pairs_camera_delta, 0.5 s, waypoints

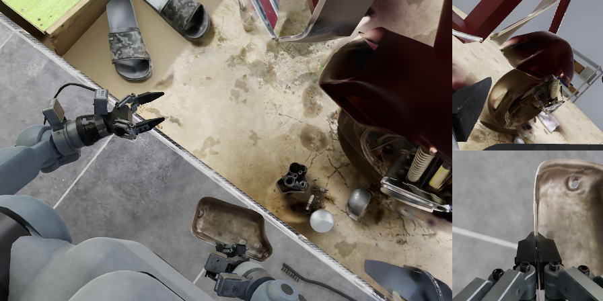R -20 230 1266, -38 -25 89, 32 -94 -13, 2. L -133 -97 1115, 95 -30 -9, 11 60 -79, 101. Camera 1499, 0 -19 -98

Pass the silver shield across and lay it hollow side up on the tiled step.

R: position x=+3 y=+3 z=+15 rotation rx=+0.3 ry=+0.2 rz=+0.3 grip=-2 | L: position x=-9 y=-6 z=+2 rotation rx=+0.0 ry=-0.5 rz=-0.1 grip=+1
